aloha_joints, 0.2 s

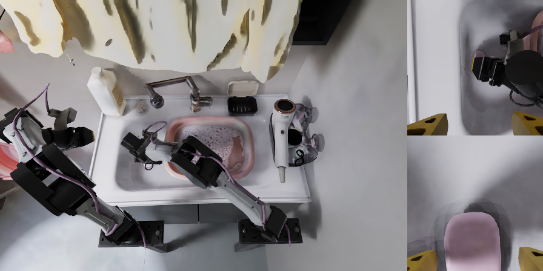R joints 58 154 112 -29 12 57, 328 219 -97, 35 15 -92, 0 -99 -16, 58. L joints 45 100 80 -72 36 40, 284 381 152, 39 -44 -81, 1 -88 48, 46. Camera -106 3 907, 47 -2 -88, -2 -100 1
[0.788, 1.744, 1.391, -1.262, 0.624, 0.694, 0.49, 1.004, 2.684, 1.955, -0.507, 0.216, 0.993, 0.61]

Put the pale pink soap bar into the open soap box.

[0.788, 1.744, 1.391, -1.262, 0.624, 0.694, 0.48, 1.009, 2.719, 1.978, -0.497, 0.216, 0.998, 0.61]
